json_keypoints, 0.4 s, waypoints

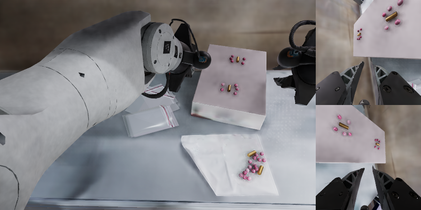R 536 -252 76, 67 17 -72, 74 -20 64, 27. L 587 -64 73, 65 -45 -62, -62 17 -77, 22. Camera 87 3 444, 69 5 -73, 3 -100 -4
{"right": {"points": [455.6, -272.4, 162.3, 519.0, -247.1, 60.8, 553.7, -256.7, 90.9]}, "left": {"points": [509.1, -9.9, 146.5, 574.0, -60.1, 56.4, 600.0, -67.1, 88.8]}}

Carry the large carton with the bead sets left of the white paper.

{"right": {"points": [455.7, -268.1, 128.2, 519.3, -242.9, 26.9, 553.5, -252.4, 56.5]}, "left": {"points": [507.6, -16.9, 114.4, 572.7, -67.3, 24.6, 598.0, -74.3, 56.3]}}
